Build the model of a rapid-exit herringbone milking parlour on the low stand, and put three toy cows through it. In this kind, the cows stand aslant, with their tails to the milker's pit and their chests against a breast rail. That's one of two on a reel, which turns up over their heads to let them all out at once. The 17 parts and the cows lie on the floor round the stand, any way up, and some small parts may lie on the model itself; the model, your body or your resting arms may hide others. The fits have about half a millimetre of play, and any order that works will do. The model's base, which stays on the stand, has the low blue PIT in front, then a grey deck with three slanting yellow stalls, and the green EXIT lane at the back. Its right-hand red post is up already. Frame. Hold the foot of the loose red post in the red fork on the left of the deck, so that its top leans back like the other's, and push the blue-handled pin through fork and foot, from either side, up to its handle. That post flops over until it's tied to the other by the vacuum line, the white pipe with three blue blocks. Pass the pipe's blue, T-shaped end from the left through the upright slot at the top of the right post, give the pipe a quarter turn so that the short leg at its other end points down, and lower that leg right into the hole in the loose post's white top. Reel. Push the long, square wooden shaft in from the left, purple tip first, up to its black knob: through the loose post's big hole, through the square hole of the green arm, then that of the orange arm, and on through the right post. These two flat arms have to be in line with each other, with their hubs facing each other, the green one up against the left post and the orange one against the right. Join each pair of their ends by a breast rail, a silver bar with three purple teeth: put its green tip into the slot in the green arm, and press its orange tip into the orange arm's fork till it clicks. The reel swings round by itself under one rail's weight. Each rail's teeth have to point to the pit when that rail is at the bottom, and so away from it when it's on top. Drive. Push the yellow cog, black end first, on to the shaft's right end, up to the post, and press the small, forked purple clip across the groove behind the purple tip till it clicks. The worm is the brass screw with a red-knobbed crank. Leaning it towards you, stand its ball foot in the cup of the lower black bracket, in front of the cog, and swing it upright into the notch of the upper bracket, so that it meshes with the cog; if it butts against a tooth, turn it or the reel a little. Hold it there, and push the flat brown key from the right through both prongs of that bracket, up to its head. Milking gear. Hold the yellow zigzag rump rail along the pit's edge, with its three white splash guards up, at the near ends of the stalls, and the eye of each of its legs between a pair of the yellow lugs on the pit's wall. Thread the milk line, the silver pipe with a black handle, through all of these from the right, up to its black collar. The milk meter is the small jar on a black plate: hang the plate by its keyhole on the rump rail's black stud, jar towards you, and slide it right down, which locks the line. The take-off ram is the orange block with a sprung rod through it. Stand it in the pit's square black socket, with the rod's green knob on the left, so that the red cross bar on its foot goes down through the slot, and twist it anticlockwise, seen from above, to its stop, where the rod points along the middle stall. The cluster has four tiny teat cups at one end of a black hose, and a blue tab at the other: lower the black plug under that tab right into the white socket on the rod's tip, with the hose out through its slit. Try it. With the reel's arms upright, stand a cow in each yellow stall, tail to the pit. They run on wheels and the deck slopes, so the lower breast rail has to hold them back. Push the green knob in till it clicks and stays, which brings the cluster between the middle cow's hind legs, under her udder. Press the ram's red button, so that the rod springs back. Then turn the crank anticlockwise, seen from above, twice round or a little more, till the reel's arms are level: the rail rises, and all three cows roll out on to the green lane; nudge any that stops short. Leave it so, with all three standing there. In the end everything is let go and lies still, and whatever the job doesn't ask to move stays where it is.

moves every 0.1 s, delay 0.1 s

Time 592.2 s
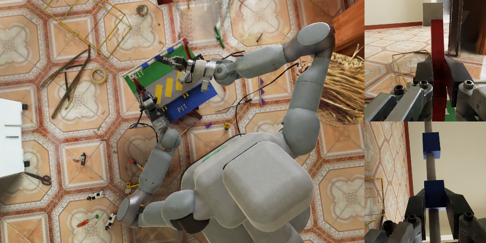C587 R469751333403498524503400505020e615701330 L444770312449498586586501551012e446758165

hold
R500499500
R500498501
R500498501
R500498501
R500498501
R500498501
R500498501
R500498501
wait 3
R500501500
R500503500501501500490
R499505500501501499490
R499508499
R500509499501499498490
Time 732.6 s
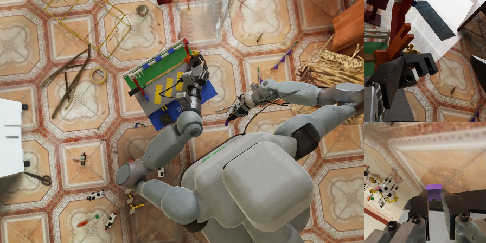C587 R563845272445568451583549475015e662729284 L514755330513541590586449511069e444759205

R509482505510486508490
R506481505510487508490
R503481507511487508490
R500481509511488508490
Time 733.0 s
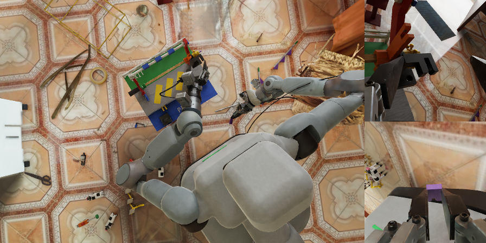C587 R568838274448570451580561501015e662717292 L514755330513541590586449511069e444759205

R494481512512489508490
R491481515513489508490
R488478516513489509490
R487477519513489509490
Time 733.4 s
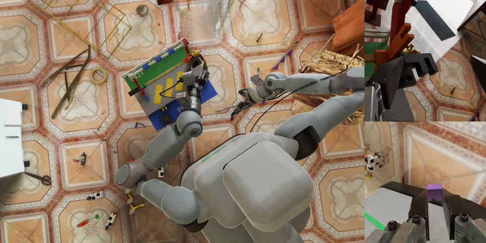C587 R566831279448572455570567526015e662709294 L514755330513541590586449511069e444759205

R487475521513489509490
R487473522513489509490
R488470524513489508490
R488467526513489508490
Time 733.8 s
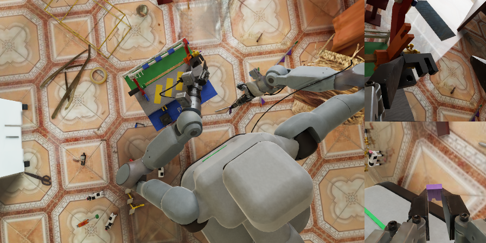C587 R562821288446574460556567549015e663702295 L514755330513541590586449511069e444759205

R489463529513488509490
R490461530513488509490
R491458533513488508490
R492456533512488508490
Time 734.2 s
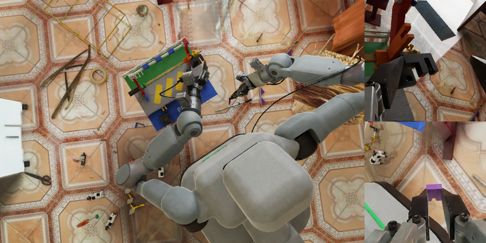C587 R559806299443574464537562569015e663693295 L514755330513541590586449511069e444759205

R493454535511488508490
R495454537511489508490
R494454539512489508490
R493455538512489507490
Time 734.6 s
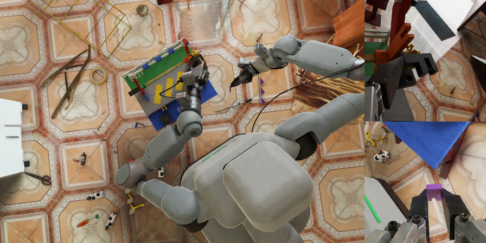C587 R556787312441573465516553583015e663688294 L514755330513541590586449511069e444759205

R488457538511489508490
R484460538511488508490
R479466536511488508490
R475469534511488509490
